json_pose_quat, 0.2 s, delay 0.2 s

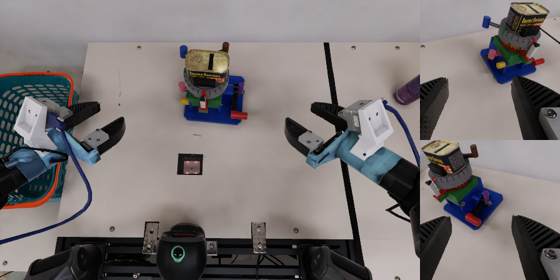R 309 -218 196, 71 55 -45, 53 -83 -18, 67. L 309 200 194, 70 -56 -44, -53 -82 20, 68. Camera 109 -27 685, 29 1 -96, 1 -100 -1
{"right": {"position": [0.309, -0.218, 0.196], "rotation": [0.220, -0.829, -0.190, -0.477], "gripper": 0.067}, "left": {"position": [0.309, 0.200, 0.194], "rotation": [0.229, 0.827, -0.190, 0.477], "gripper": 0.068}}

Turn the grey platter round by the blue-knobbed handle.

{"done": true}
